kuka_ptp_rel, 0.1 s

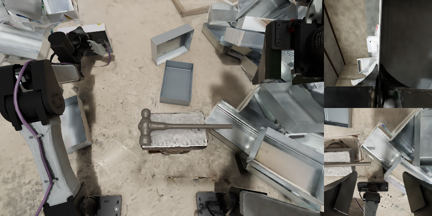R joints -11 85 109 -87 -4 -9, 273 -266 302, 45 -1 -89, -2 -100 0, 87. L joints 13 146 98 48 22 90, 682 335 126, 98 -18 0, 0 0 -100, 3. Camera 78 1 559, 44 -3 -90, -2 -100 2

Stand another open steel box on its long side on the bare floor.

L: PTP_REL {A1 0.02, A2 -0.03, A3 -0.09, A4 0.03, A5 0.03, A6 -0.03}
L: GRIP(0.0)
